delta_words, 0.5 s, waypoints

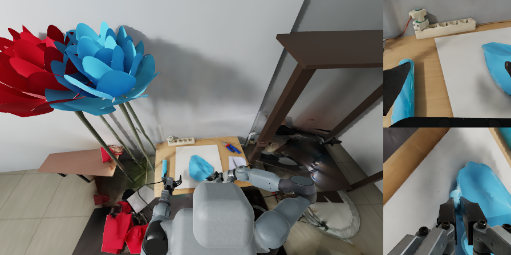R 109 1216 478, -78 61 12, -45 -68 58, 9. L -136 1108 487, 15 29 95, 99 2 -16, 101. Camera 1249, -1 77 64, 100 1 0

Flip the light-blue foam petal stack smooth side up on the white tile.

R left 1 away 1 tipaway 0 open 18
